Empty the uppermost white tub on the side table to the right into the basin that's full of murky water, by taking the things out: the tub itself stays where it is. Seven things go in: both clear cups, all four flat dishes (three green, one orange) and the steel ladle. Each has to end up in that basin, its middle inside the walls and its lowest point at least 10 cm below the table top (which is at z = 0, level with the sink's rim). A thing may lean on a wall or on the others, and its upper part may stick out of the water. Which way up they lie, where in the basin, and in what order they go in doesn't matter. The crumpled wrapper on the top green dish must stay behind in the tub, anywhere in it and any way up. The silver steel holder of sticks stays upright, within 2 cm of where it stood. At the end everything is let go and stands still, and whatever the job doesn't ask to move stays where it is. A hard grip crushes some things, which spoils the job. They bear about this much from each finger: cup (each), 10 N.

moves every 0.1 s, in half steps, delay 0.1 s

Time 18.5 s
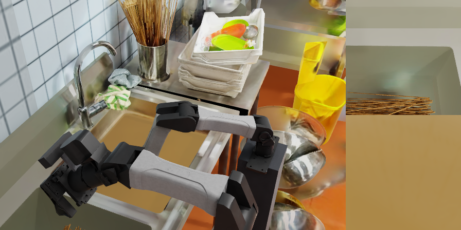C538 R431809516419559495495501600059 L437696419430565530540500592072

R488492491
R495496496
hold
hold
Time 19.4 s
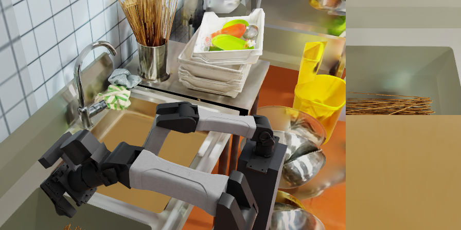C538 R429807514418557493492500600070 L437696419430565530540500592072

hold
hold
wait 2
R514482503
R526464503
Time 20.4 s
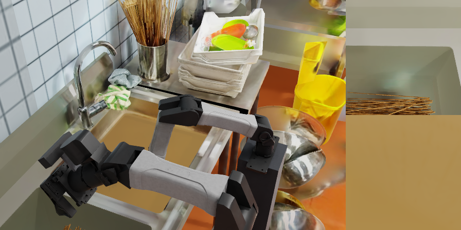C538 R445806515425566494492501600073 L437696419430565530540500592072

R526286541507522509500
R549312547509526499500
R575340551509528488500
R591358554509530480500
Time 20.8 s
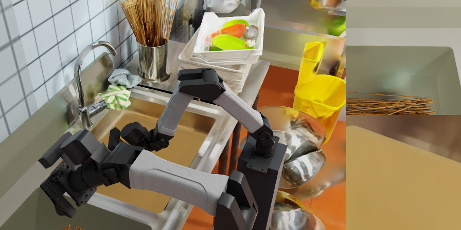C538 R448773519420560502500497600073 L437696419430565530540500592072

R602366560508532477500
R608368567509534476500
R615372576511538476500
R623380578511538474500
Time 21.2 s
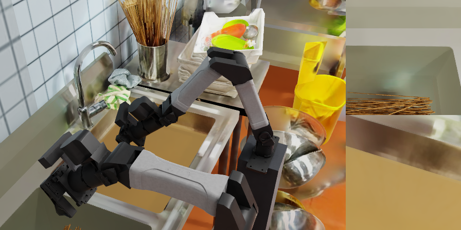C538 R459749526424564514512492599073 L437696419430565530540500592072

R630388581512540472500
R634390583511540470500
R633384586512540472500
R631376590513542475500
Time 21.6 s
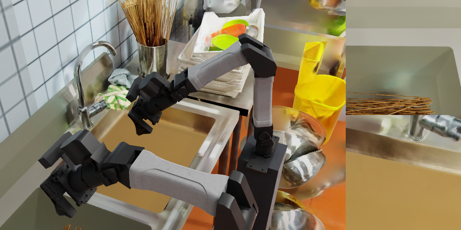C538 R475731536435569530528485595073 L437696419430565530540500592072

R635378591515542476500
R641382593515542476500
R645388593515542476500
R648390592516542474500
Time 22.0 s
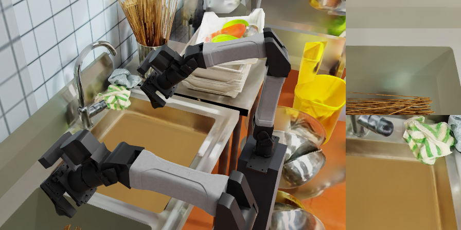C538 R490712550448571547544476586073 L437696419430565530540500592072

R648388590515542476500
R647388587515542476500
R650392591516542474500
R649396592517542472500
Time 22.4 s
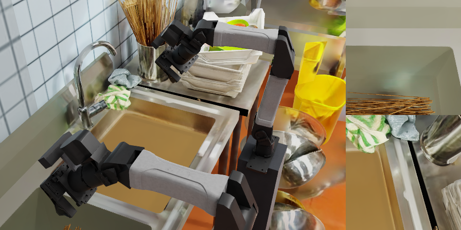C538 R507696566466572561560466573073 L437696419430565530540500592072

R649406599516542468500
R645416604513544464500
R636436613509546457500
R630448617506546455500
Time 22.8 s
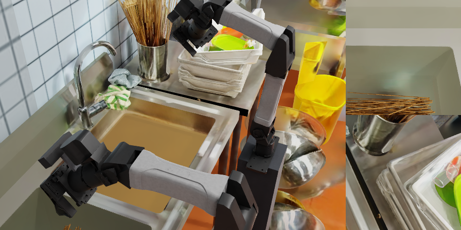C538 R526680584490568572572455552073 L437696419430565530540500592072

R617466611504542455500
R606474600502538458500
R584480573502530465500
R565480555502524471500
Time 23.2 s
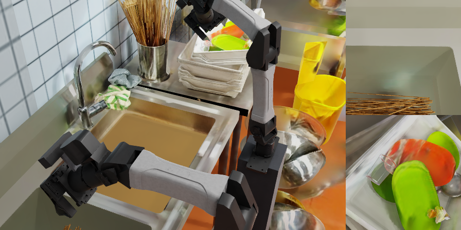C538 R541677605521566572573440534073 L437696419430565530540500592072

R544480525503514480500
R532478505502506488500
R526478492501502492500
R522480493
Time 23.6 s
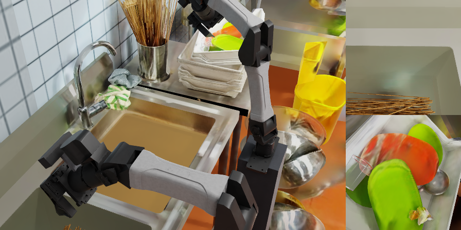C538 R545677610532564570570434529073 L437696419430565530540500592072

R520480492
R519480494
R517484495
R512486496
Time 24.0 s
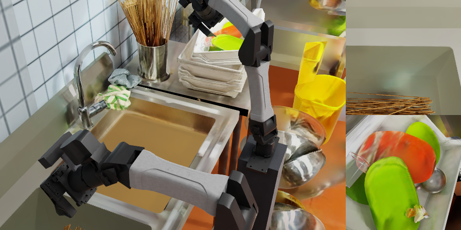C538 R547676610533563570568433529073 L437696419430565530540500592072

R508492496
R504492495
R501492496
R501494498
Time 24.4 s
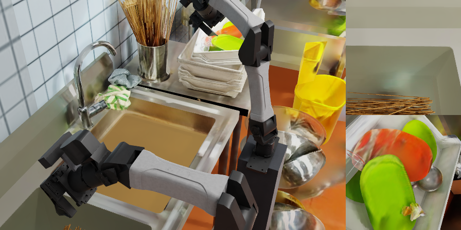C538 R548675610534563570568432529073 L437696419430565530540500592072

R501494498
R501496498
hold
hold
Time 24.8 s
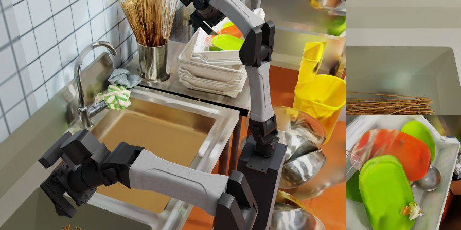C538 R548674610534563570568432528073 L437696419430565530540500592072

hold
R497502501
R497502501
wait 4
R493514514495496502461
R488526528490492503461
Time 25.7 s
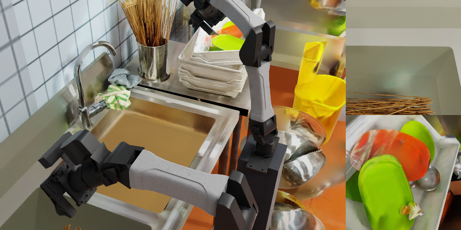C538 R548674609533563570568432528066 L437696419430565530540500592072

R477548551482484504476
R463570572475476506500
R453592583468472507508
R450602586468468507500
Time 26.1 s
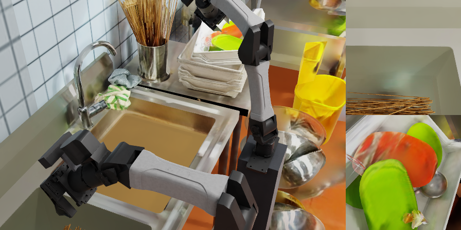C538 R548679616530568567567435535035 L437696419430565530540500592072

R458596570474472508500
R465586555480476508500
R476576538487482508500
R483576530490488505500
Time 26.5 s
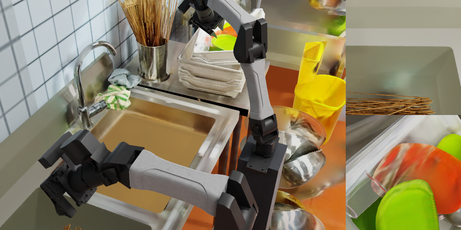C538 R545690625522576562565441549034 L437696419430565530540500592072

R487572523492492504500
R491558520496494505500
R496548524500494506500
R503544527502496505500
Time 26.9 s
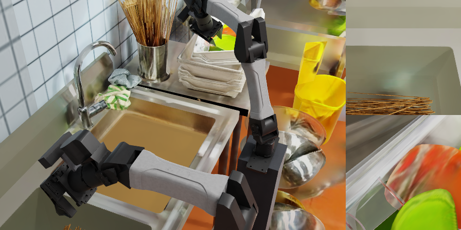C538 R545701628521579558563444553034 L437696419430565530540500592072

R506532524502496505500
R506518519504496506500
R504504518504496508500
R505500517504496508500
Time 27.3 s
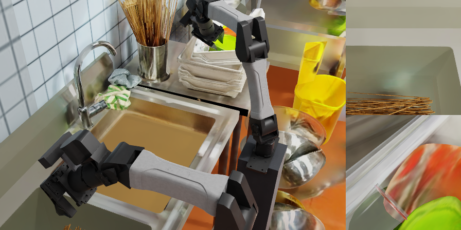C538 R547706631521579558563444553034 L437696419430565530540500592072

R507498515502496505500
R508500513501496504500
R504500508
R500500506
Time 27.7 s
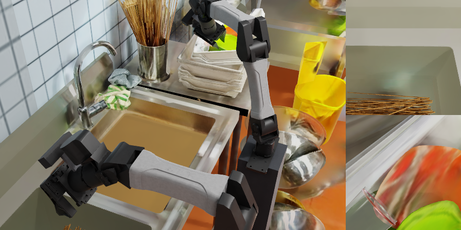C538 R549706633520578559563444553034 L437696419430565530540500592072

R497500503
R495500502
R495500502
R495500502
R497500503
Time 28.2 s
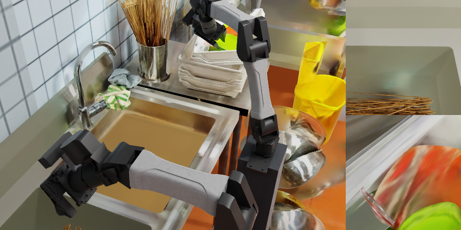C538 R549706633519578559563444554034 L437696419430565530540500592072

hold
hold
hold
hold
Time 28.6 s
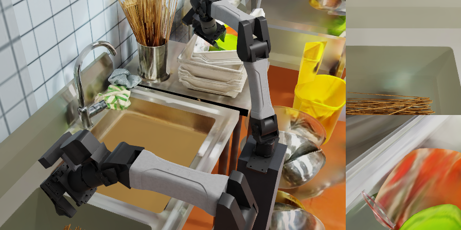C538 R548706634518579559564445554034 L437696419430565530540500592072

hold
R501500498500500500466
R501500498500500500466
R501502498500500500480
